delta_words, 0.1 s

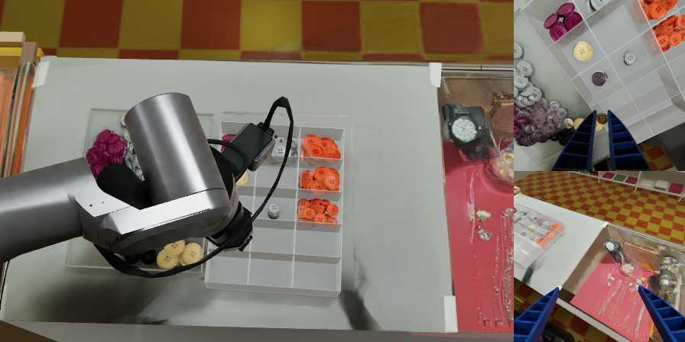R 420 665 141, -36 61 71, 89 1 45, 102. L -52 817 238, 7 99 11, 82 0 -57, 14. Camera 888, 0 93 36, 100 0 0

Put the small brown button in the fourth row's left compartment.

L right 16 down 22 near 8 cw 1 close 14
